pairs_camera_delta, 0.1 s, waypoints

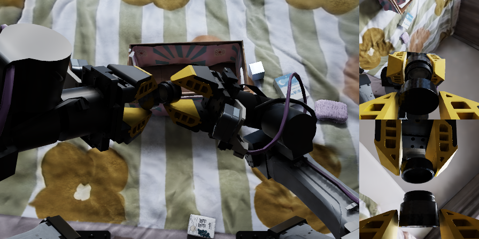R -9 -40 493, -92 -18 -35, 34 -81 -48, 35. L -48 -29 449, 67 -20 71, 21 -87 -44, 34. Camera 865, 1 -38 -93

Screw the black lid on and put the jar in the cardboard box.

R: position x=+0 y=+1 z=-1 rotation rx=+0.1 ry=+0.1 rz=+0.1 grip=-35 | L: position x=+2 y=-1 z=-2 rotation rx=+0.9 ry=+0.7 rz=+1.0 grip=-10
